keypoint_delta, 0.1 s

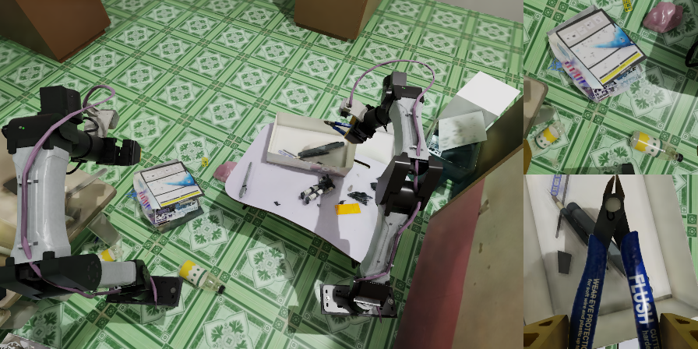R 284 714 608, -41 85 34, 42 -15 90, 51. L -379 586 420, 4 89 45, 100 -1 -6, 94. Camera 896, -1 85 52, 100 1 0

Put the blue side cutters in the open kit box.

R482531528508490533468501463 L500500500
